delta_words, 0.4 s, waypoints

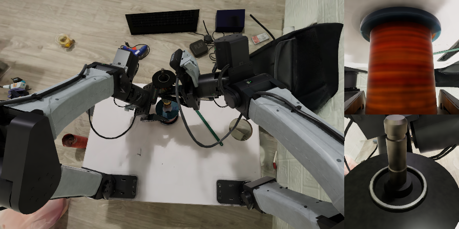R -26 430 185, -92 38 5, 16 27 95, 29. L -29 539 167, 77 62 -17, 20 2 98, 73. Camera 871, -2 96 27, 100 2 0

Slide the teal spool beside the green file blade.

R left 1 down 18 near 5 ccw 1 tipleft 1 close 29 L right 0 tipaway 0 close 41
